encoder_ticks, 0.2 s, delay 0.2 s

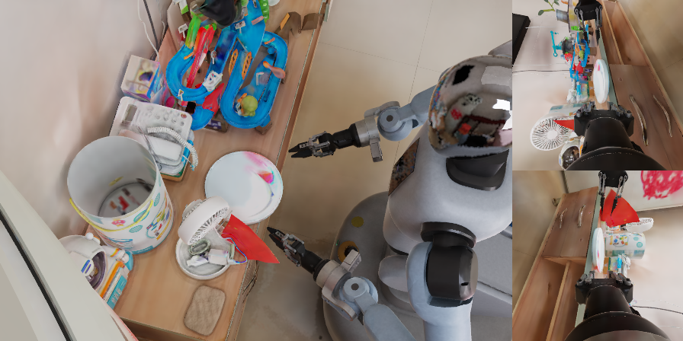R joints -97 46 15 110 -65 -3 18, 360 -185 332, 87 41 -26, 23 13 96, 38. L joints 83 -50 7 -112 71 18 -9, 361 63 332, 86 -44 -26, -22 14 -96, 37. Camera 253 623 1959, 11 -41 -91, -97 -26 0
941,2570,2222,3300,1310,2011,2250,38,2989,1476,2128,776,2855,2249,1945,37

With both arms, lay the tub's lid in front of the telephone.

done
